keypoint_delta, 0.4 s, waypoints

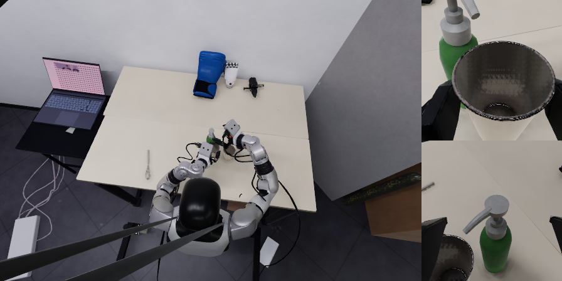R 57 815 477, -73 41 54, 60 1 80, 80. L 30 889 427, 43 43 79, 89 -9 -44, 58. Camera 1053, 2 88 47, 100 -2 0

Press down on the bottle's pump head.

R486500511534502543467501454 L498500515462504519534497483
